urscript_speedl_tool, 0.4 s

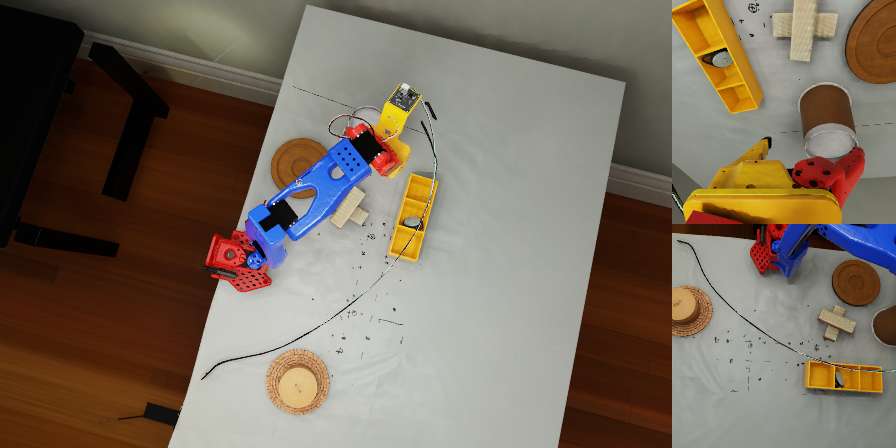R 77 680 207, 28 94 22, -83 12 55, 76. Camera 800, 0 99 14, 100 0 0

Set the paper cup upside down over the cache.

speedl(in_tool([-0.016, 0.035, -0.002, -0.06, -0.03, -0.18]), a=5)
rq_move(86)
